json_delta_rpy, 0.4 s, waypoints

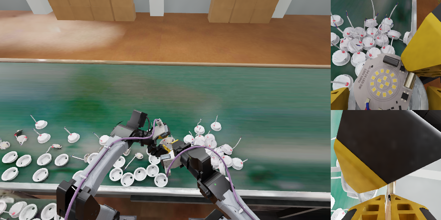R 270 -42 305, 79 52 -32, 27 17 95, 1. L 287 -11 282, 8 -84 -54, -97 -18 13, 73. Camera -72 -12 902, 68 2 -74, 3 -100 1

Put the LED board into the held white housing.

{"right": {"position": {"x": -0.9, "y": 1.2, "z": 0.0}, "rotation": {"roll": -2.1, "pitch": 2.0, "yaw": 1.0}, "grip": 0.00}, "left": {"position": {"x": 0.3, "y": -0.2, "z": -0.3}, "grip": 0.64}}
